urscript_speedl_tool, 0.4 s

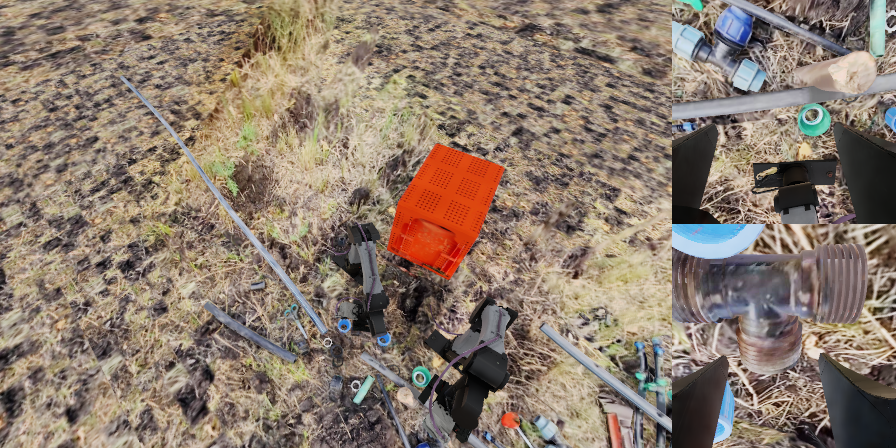R 138 1285 444, -19 98 6, 6 -5 100, 69. L 294 1020 104, -35 88 -32, -69 -1 72, 87. Camera 1324, 0 81 59, 100 0 0

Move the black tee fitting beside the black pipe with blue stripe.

speedl(in_tool([-0.004, -0.002, 0.028, 0.00, 0.00, 0.00]), a=5) # right
rq_move(56) # right
speedl(in_tool([0.000, 0.000, 0.000, 0.00, 0.00, 0.00]), a=5) # left
rq_move(0) # left
